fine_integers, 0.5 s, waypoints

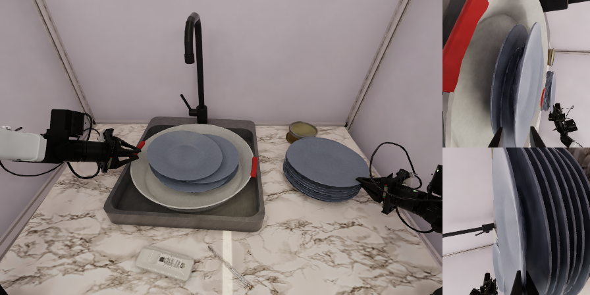R 343 -406 93, 81 49 -34, -29 -16 -94, 3. L 419 255 117, 47 -75 -46, 19 -42 89, 24. Camera -79 1 563, 77 -1 -64, 0 -100 2
34331,-40585,9279,-17129,9794,-6757,289,41917,25464,11716,20059,5119,3833,2399

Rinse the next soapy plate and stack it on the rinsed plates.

34308,-40762,8613,-17003,10065,-6828,0,41988,25378,11960,20028,5107,3814,2414
